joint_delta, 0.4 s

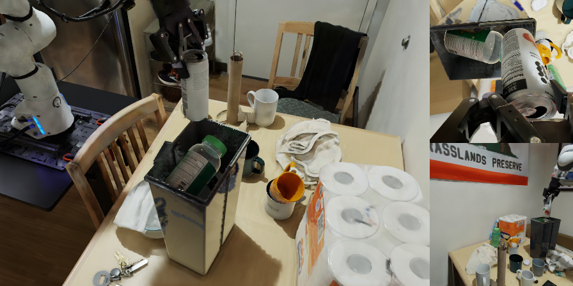R joints -4 1 -10 -95 -1 118 -2, 637 -163 515, 34 -10 -93, 23 97 -2, 58. Camera 871 -717 891, -23 68 -70, 95 33 1

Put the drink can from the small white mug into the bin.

R458606474636557456446499
